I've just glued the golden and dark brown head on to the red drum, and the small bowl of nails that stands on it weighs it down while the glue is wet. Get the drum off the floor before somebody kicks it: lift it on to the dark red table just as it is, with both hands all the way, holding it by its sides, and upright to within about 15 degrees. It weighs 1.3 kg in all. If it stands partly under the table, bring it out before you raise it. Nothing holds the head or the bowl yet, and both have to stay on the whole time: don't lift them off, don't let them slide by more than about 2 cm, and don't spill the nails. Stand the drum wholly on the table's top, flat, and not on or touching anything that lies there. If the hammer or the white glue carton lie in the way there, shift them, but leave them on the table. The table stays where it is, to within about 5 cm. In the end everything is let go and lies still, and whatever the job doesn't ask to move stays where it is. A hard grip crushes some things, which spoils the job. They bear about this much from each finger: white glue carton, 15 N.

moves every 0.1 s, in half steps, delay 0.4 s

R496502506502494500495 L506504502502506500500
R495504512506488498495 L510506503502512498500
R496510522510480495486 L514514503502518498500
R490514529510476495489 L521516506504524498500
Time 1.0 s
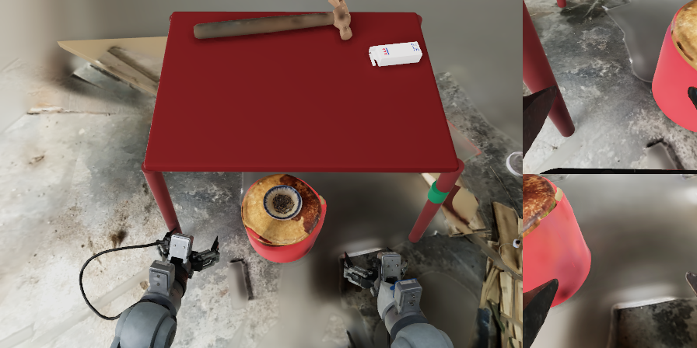C564 R562740318489560579599503512102e595680173 L460734328517557580598499480102e422682181

R493518537512470495480 L525522506504530498500
R487518539514466495485 L527524506506532496500
R493524541515468493478 L525524508506532496500
R489522541515468493485 L525528506504532496500
R491524539514466493478 L525524508506532496500
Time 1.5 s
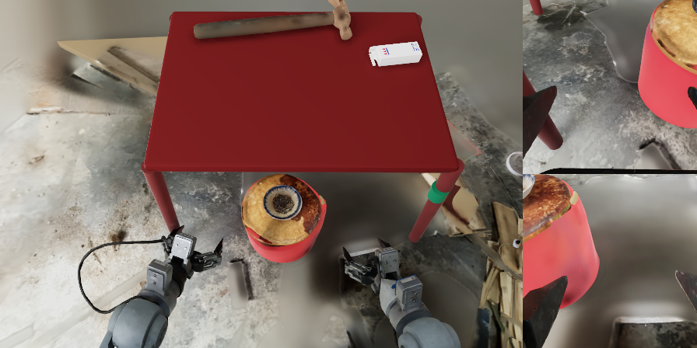C564 R559741324474553581595500530085e602679179 L466737329533554577592497462102e415680186

R493520541514466493485 L525526508506532498500
R495522542514468493478 L525528508504532498500
R493522543514468495485 L525526510504534498500
R493522543514468495478 L525526510506534498500
R493522545515468493485 L523526512506532498500
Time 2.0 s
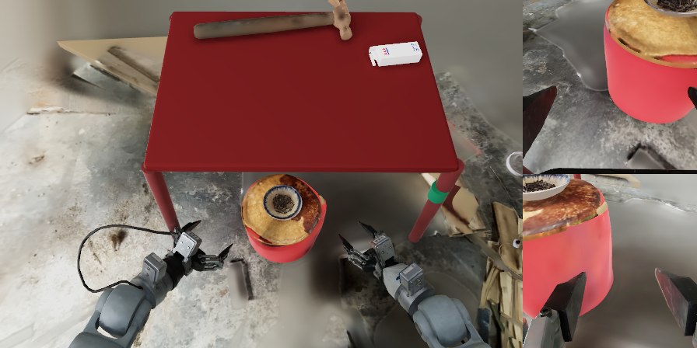C564 R555745334452543576581489557052e610680195 L474742331558547567577496436102e407679198

R491520543514470493478 L521526508504528496500
R495518537510474495485 L517522511504524498500
R498514530508480497490 L515518509504520498500
R501510518504490498500 L508510505502510500500
R499510514504492498487 L504510504500508500500
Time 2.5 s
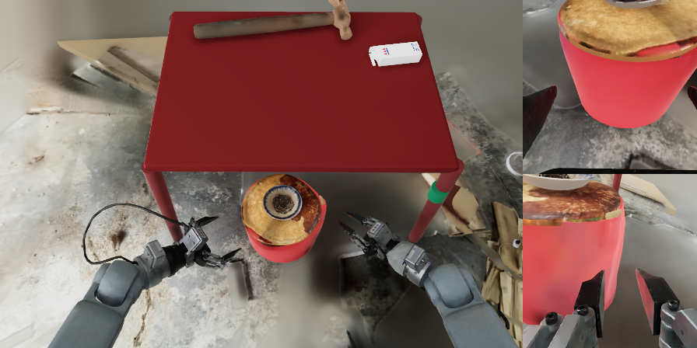C564 R552749343434536566562478575025e611682212 L481746332576542550556497418102e405681212

R495508512506490498487 L510510501502510498500
R495506516506490498494 L508508505502512498500
R495506514504490498500 L508510503502512500500
R495508514504488498500 L508508505502510500500
R497508514504488500500 L510508503502510500500
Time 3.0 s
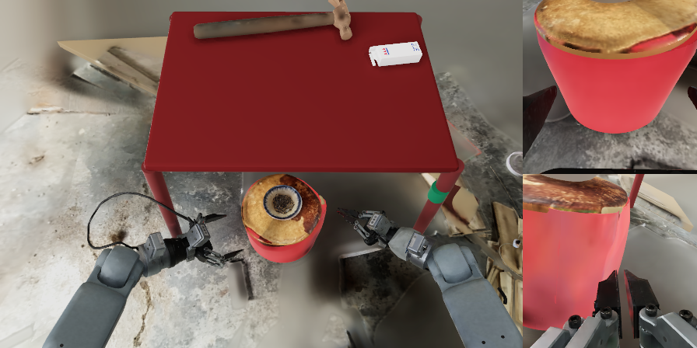C564 R550751348425534557549471582000e608682226 L485749334583539540544498410102e407682222

R501506512 L506506502500506500500
R502504506 L500502502
hold
hold
hold
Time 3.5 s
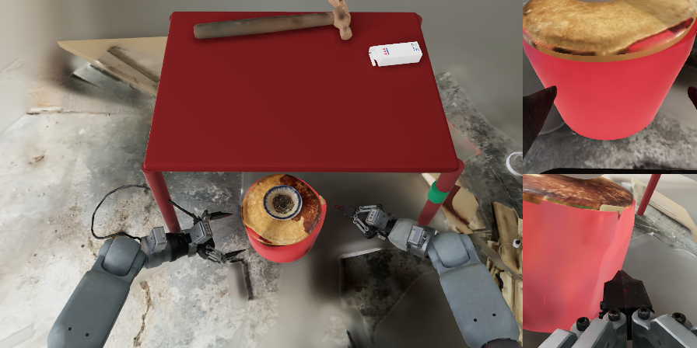C564 R550752351421533551542468585000e605682235 L487751334586538533536499407102e409683228

R488506505 L508508505
R479512512 L513514511
R469516520 L521518516
R470520524 L522522520
R474518522 L520520521
R477516520 L515518517
R485514515 L511514513
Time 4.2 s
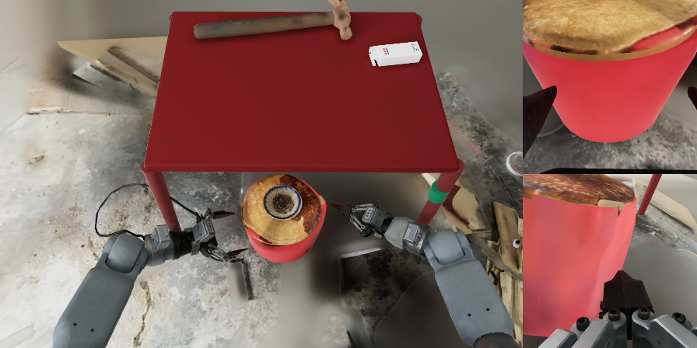C564 R546755353420533551541468585000e602683238 L489753336587538532535499407102e411684231

R487510513 L511512511
R490508507 L509508509
R490504501 L509504507
R492502497 L508502505
R492500497 L508500505
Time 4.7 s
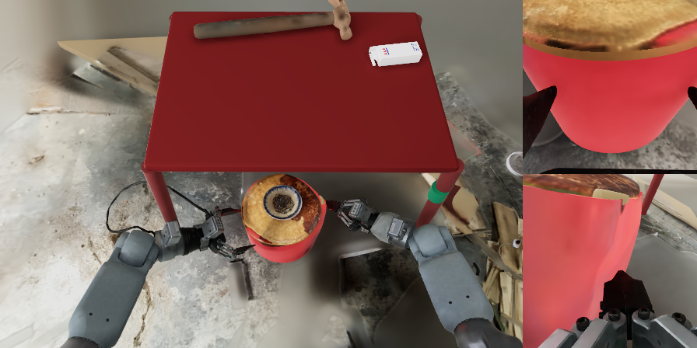C564 R541758357420533551541468585000e597684243 L493757339587538532535499406102e415686235

R492502497 L506500504
R492502497 L506500504
R492500497 L506500504
R490498495 L508498505
R487498493 L506496506502500500495
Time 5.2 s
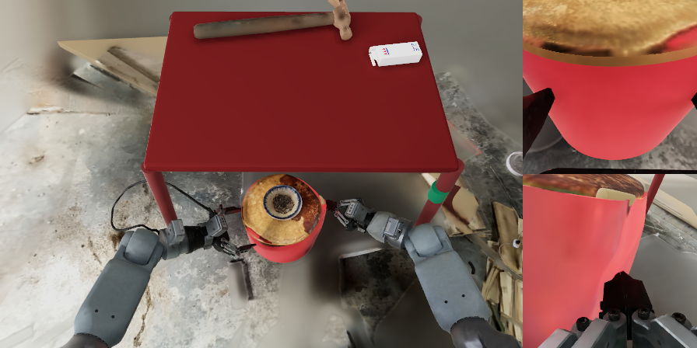C564 R538758358421533551542468585000e596684244 L496758340587538532535499406102e417687237

R485496493 L506494504502500500495
R483494491 L508496503500500500494
R481494491 L512494503
R481494491 L512494501
R481494493 L512494499
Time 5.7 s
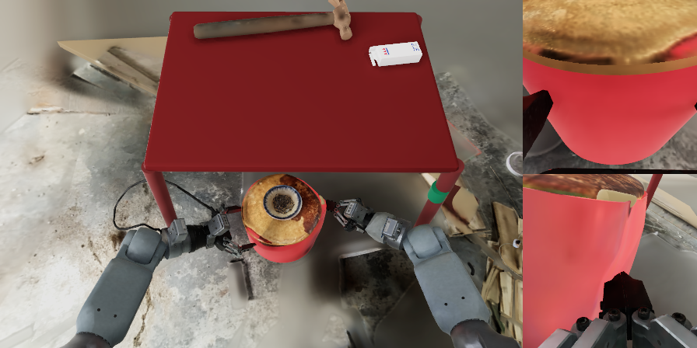C564 R538759358422533552543468584000e596684243 L496758341586538533536499407099e418687237

R481494493 L512494499
R481494493 L512494499
R481494493 L512494499
R481494493 L512494499
R481494493 L512494499
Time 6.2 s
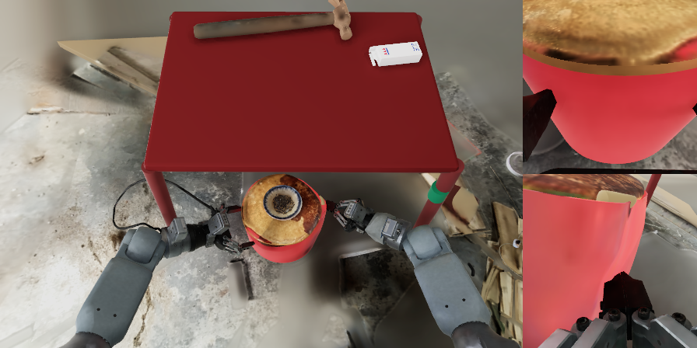C564 R538759357422534553543468584000e597684242 L496758341586539533536499407097e418687237

R481494493 L512494499
R481494493 L512494499
R481494493 L512494499
R481494493 L512494499
R481494493 L512494499
R481494493 L512494499
R471494490 L518486505504502496500
R463494487500492504500 L527476508504502494500
R455488489502490506500 L531468512506502494495
R449482490504490506500 L535460515505502492495
R451476490504492504500 L535456513505502492500
R451470490502492504500 L533450514507502491506
R448470480502490506500 L530448502507502491500
R444472470504488506500 L525450492508500493500
R438480451502486506500 L520458472505500492500
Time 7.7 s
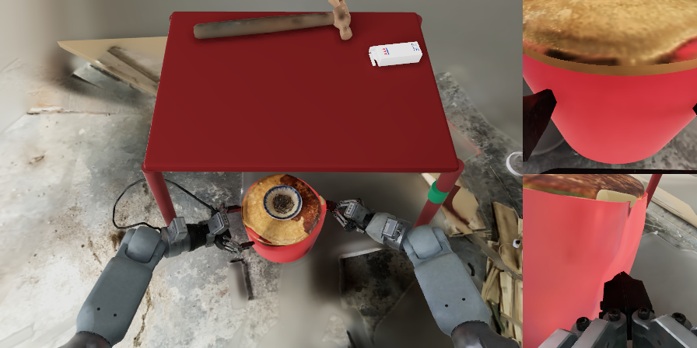C564 R538758358422533553543468584000e597684242 L496758341586539533536498407097e418687237

R435484439502486506500 L515460461507498491500
R428486429502484506500 L508462449507496491500
R424486424502484504500 L504460444507496491500
R431486435502486504500 L509460459507498491500
R429486433502486506500 L507460459507498491500
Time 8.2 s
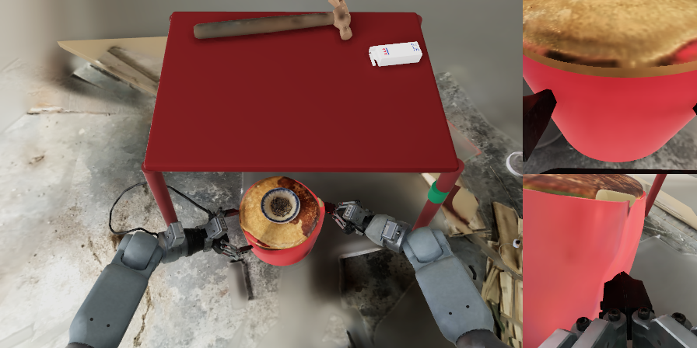C564 R536756354421533552542468585000e599685237 L494756337585539534538498407097e414686231

R426484427502486506500 L502458454507496491500
R424486424502486504500 L498460450507498491500
R422488422502484504500 L496462450507498491500
R420484424502484506500 L492460450507496491500
R420486424500486506500 L492462452507496491500
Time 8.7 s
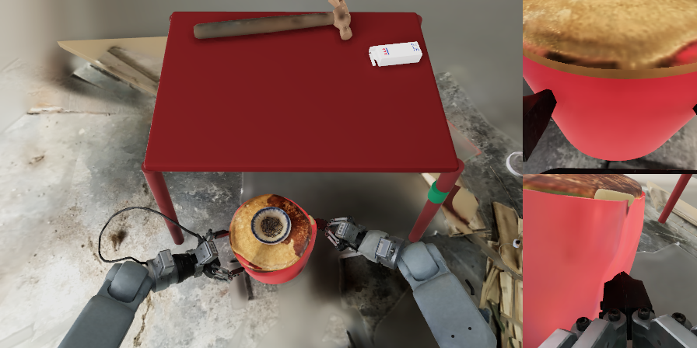C564 R530756342419533548538468587000e602686228 L489756323583539539542499409097e408683216

R420486422500486506500 L492464452507496491500
R418484420500486506500 L488464453507496491500
R418484420500486506500 L486464453505496492500
R418484422500486506500 L487464455506496494500
R422484426500486506500 L489464463508496493500
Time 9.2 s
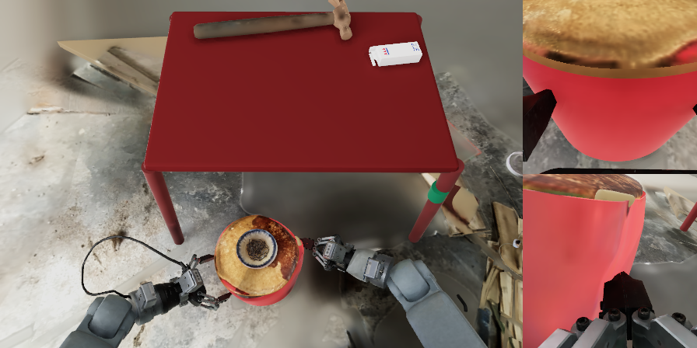C564 R519756327416533544533468589000e603687218 L479756306581539543547499412097e401676201

R431484439500488506500 L496464478508498493500
R438488447500490506500 L503470488508500493500
R440492452503490508500 L504472494510500493500
R445490460501490508500 L510474499507500491500
R451490466500490506500 L515478507506500494500
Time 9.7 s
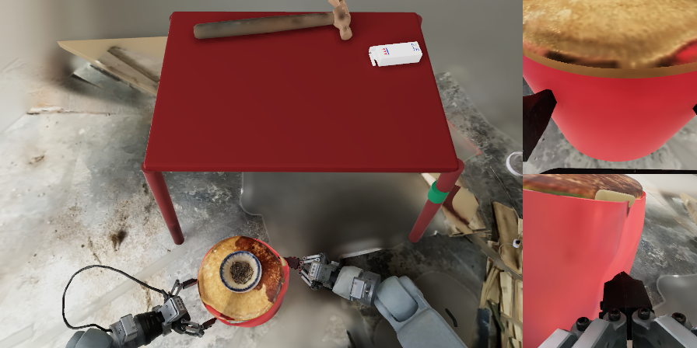C564 R510756316415534540530468590000e603687212 L471756294580540546550498414097e397669191

R456490471500492506500 L519476515508500493500
R458492475500492506500 L519480515508500493500
R462494477500492506500 L519484515508500493500
R466496479500492506500 L517486513506500496500
R470496480500494504500 L515486511
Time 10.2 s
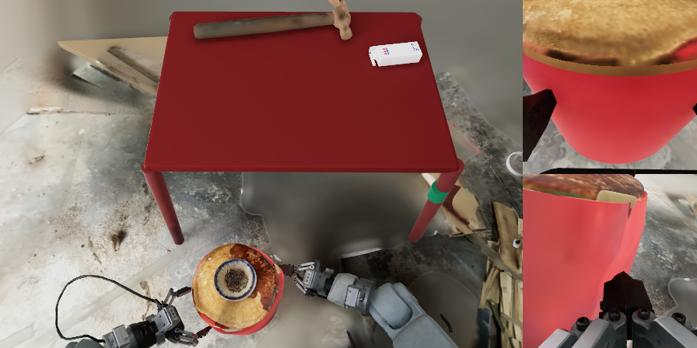C564 R508758312414534539528468590000e602687211 L469757290580539547551498414097e396667189

R470498480500494504500 L515488511e514512497
R477500482500496502500 L511490507502500498508e514512495
R481502483 L508494505
R485504485498496500500 L506498502500500500500
R487506485 L506498502
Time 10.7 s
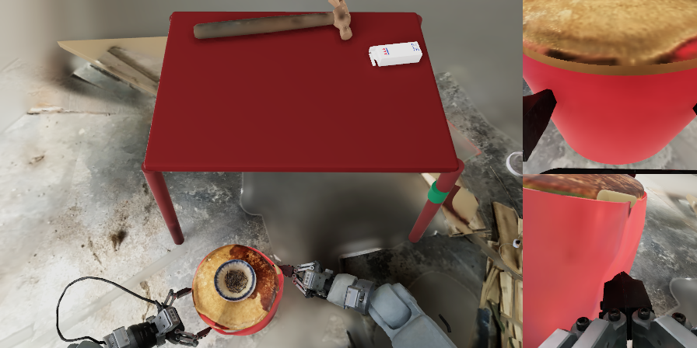C564 R507759312414533539528468590000e601688211 L469758290580538547551499414097e397668189

R485504485 L506498502
R485504485 L506498502
R485504485 L506498502
R485504485 L506498502
R485504485 L506498502
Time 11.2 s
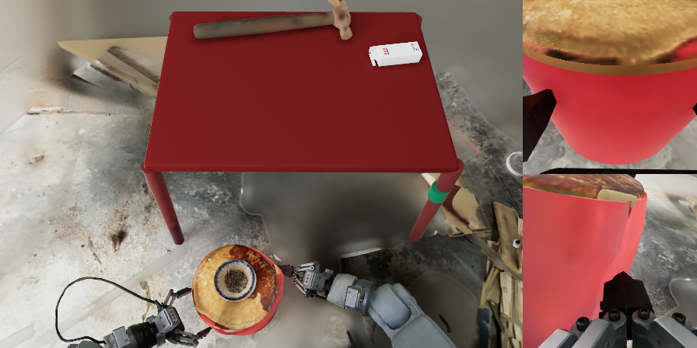C564 R507759312414533539528467590000e601688211 L469758290580538547551499414097e398668188

R485504485 L506498502
R485504485 L506498502
R485504485 L506498502
R485504485 L506498502
R485504485 L506498502
R485504485 L506498502
R485504485 L506498502
R485504485 L506498502
R470494478498494504500 L515482511504500496505
R456484471501490508500 L523468518508500493500
R456472473500492506500 L521458518508500493500
R458460475500492506500 L521448518508500493500
R460436473503490508500 L521424516508502493500
R462420473503490508500 L521404516508502493500
R462398473503492510500 L519382515509502491500
R462384473503492510500 L519368511511502489500
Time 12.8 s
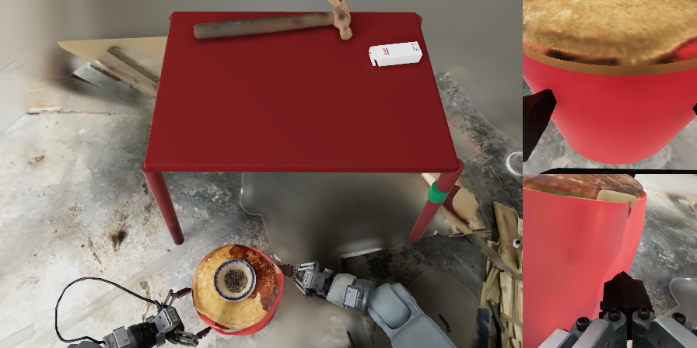C564 R507757312414533539529468590000e603687211 L468757289579539547552498414097e397666187

R464370471505492512500 L519356509511502489500
R466360471505490512500 L519348507511502489500
R468358470505490512500 L518346505511502489500
R468356470507492514500 L516346505511502489500
R470358470507492514500 L516348503511502487500
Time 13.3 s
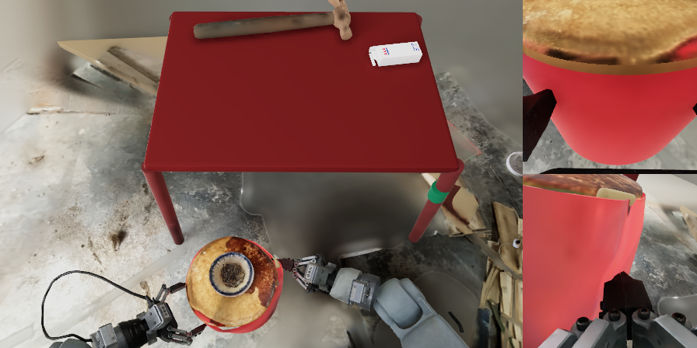C564 R506737312413530540530468590000e609683207 L468736289580536547551498414097e390655183

R472360470505492514500 L516348503511502487500e496448468
R472358470505490514500 L514352501511504489500
R471358468507490514500 L514352499511504489500
R474358470507490512500 L514354499511504489500
R474358470507492512500 L514354497509502489500
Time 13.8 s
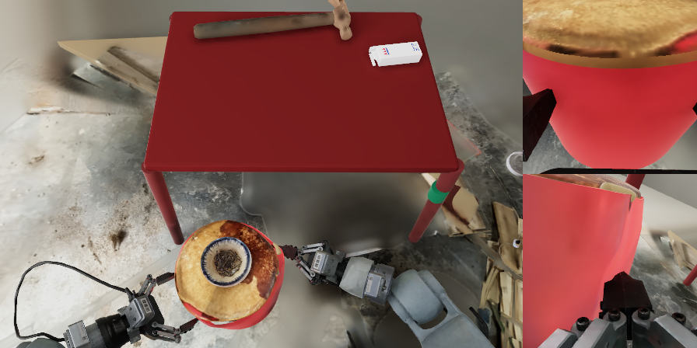C564 R506710312412524540532467589000e616678204 L467709289582531549552498414097e385640177

R474356470509492511500 L514356497509502491500
R476356470507490512500 L514358497509504491500
R476356476507490512500 L512360503510504493500
R474358480509490509500 L511364507510504493500e517510483
R474364496507490508500 L512368523510504495500e501520508
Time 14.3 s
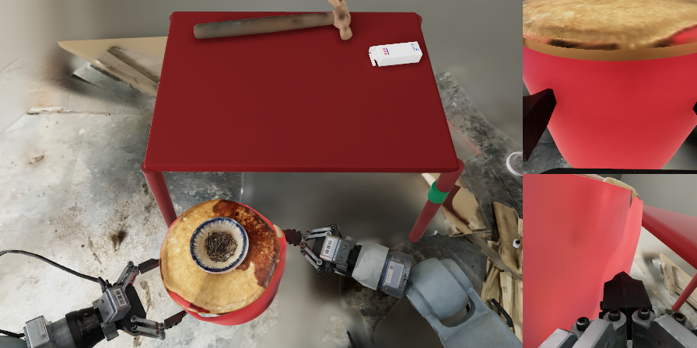C564 R505681311410517541534467588000e620674205 L466679288584524549551497414097e387630168

R475366510507490508500 L511372537508504497500
R473380534506490506500 L511388561508504499500
R472396550506490504500 L508404578508504499500
R470428550504490504500 L508434578506504500500
R469452542502488506500 L507456570506504500500
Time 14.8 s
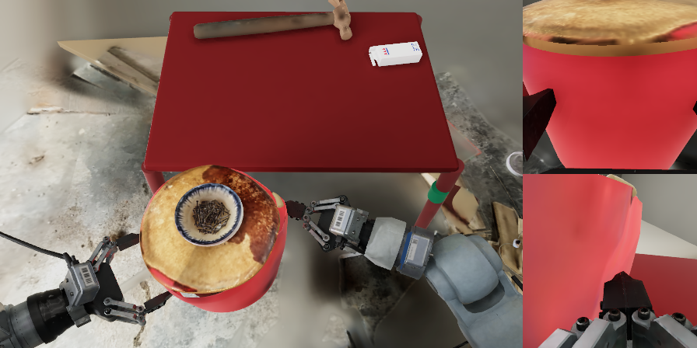C564 R503649316409512541535467588000e620673218 L465647293585519550551496414097e388629168

R469470538500488504500 L507470566
R471476514502488504500 L509476541
R471480516502488504500 L511480543e480492556
R470486530502488504500e484486551 L510484557e475484570
R469484542502490504500e480484560 L511482569
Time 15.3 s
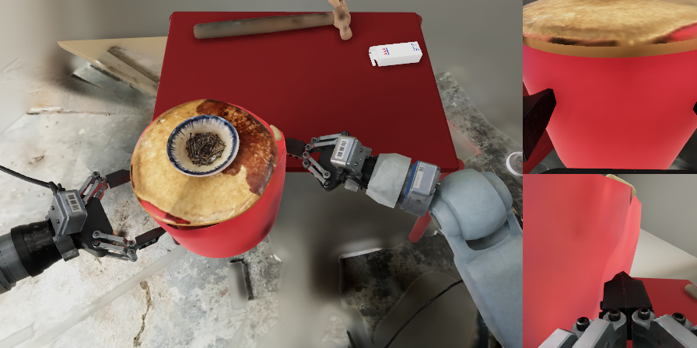C564 R502636336410511541536466587000e615673240 L464634313585519550551499414097e376628188

R469486516502490502500 L511484545
R467488517502488504500 L511484545
R466490529502488504500 L510486557504502496500
R465490543502490504500 L511486569506502498500
R465488517502488504500 L511486545
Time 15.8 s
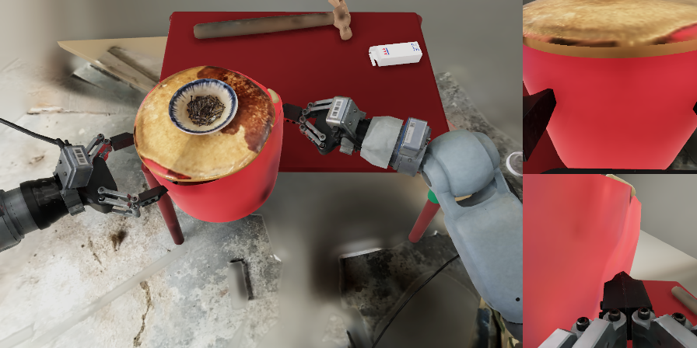C564 R502635349410511541536466587000e612670251 L464634326585519550551499414097e371623203

R465488519500488504500 L512484547
R464488531502488502500 L513484559504504498500
R461488543502488502500 L511484571504504498500
R461488519502488504500 L512484547
R461488519502490504500 L513486545
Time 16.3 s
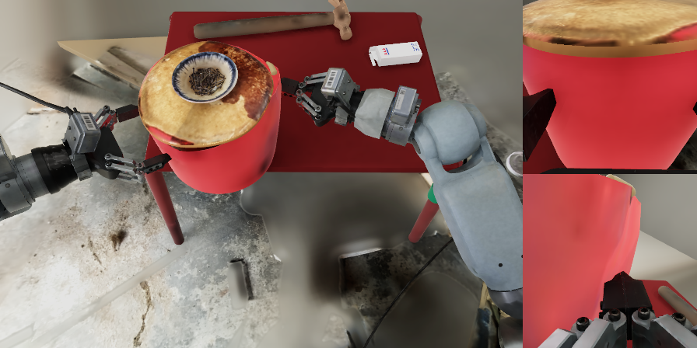C564 R501637363410510541536466587000e607668260 L463635340584518550551499414097e368615217

R460490529502488504500 L514486557504504498500
R459488543502488504500 L515484571506504498500
R459486521502488502500 L516482549506504498500
R459496517502490502500 L515492545
R457502519504490504500 L518498547504504496500
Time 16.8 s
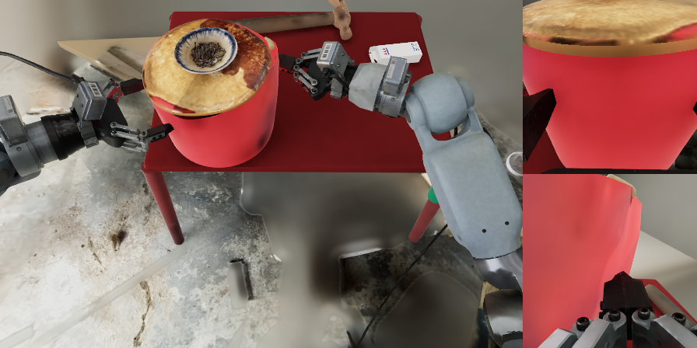C564 R501638379409510541536466587000e601663270 L463637357585518550551499414097e370606234

R457500511502490504500 L519494539
R458500495502488502500 L518494523
R457500491504488502500 L519494519506504498500
R459498485504488502500 L521494510504504498500
R460494475502488504500 L520488502504504498500
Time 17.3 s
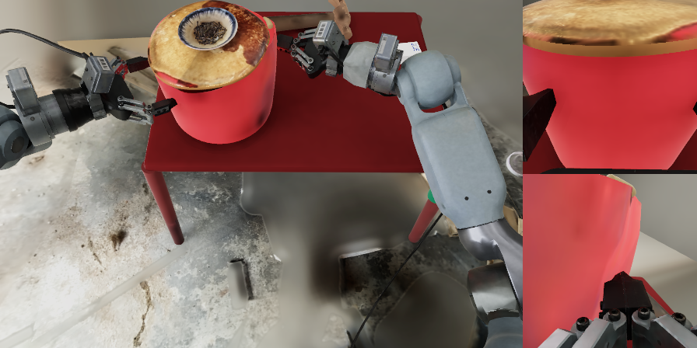C564 R500642392410511542536466587000e594659277 L462640369585518550551499414097e373601247

R462488473504490504500 L522484498506504496500
R462488473504490504500 L522484500506504496500
R466492477502492504500e500496504 L520488500504502498507e505490512
R470496480502492502500e502494504 L516490499
R474498480502492500500 L518494499
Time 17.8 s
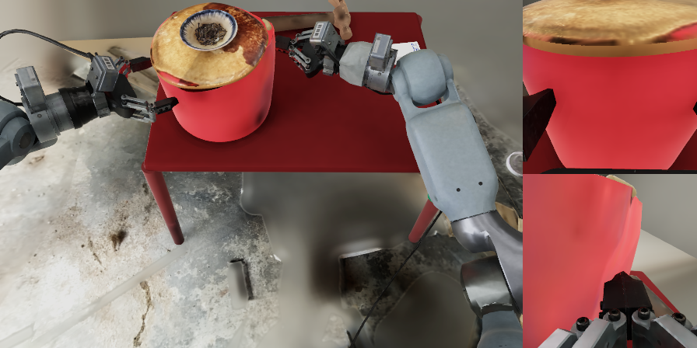C564 R500646394409511541535466587000e592658279 L462644371585518550551499414097e375601251

R479500482500494500500 L516496499500502498500
R483504483 L514500497
R487506485498496498500 L512502497498502500500
R489510487 L510506497
R489508487 L510504497
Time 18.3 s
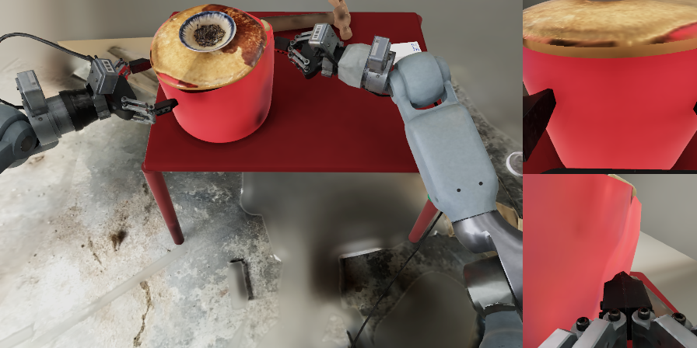C564 R500646394409510541536466587000e593658279 L461645372585517550551500414097e375600252

R489508487 L512504497
R489508487 L512504497
R489508487 L512504497
R489508487 L512504497
R489508487 L512504497
